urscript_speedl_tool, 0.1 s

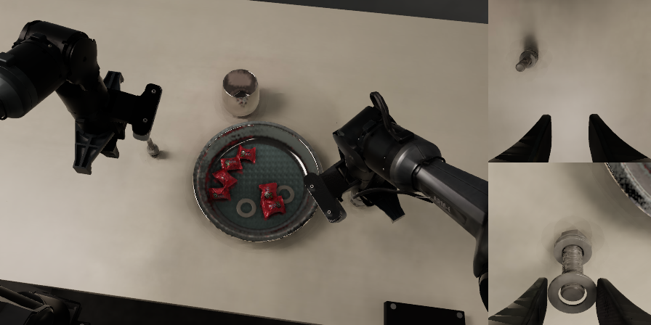R 205 668 268, 26 96 12, -45 2 89, 35. L -207 609 317, 0 100 -1, -17 -1 -99, 27. Camera 741, 0 91 42, 100 0 0

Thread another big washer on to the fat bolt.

speedl(in_tool([0.011, -0.003, 0.019, 0.00, 0.00, 0.00]), a=5) # right
rq_move(182) # right
speedl(in_tool([0.000, 0.000, 0.000, 0.00, 0.00, 0.00]), a=5) # left
rq_move(187) # left
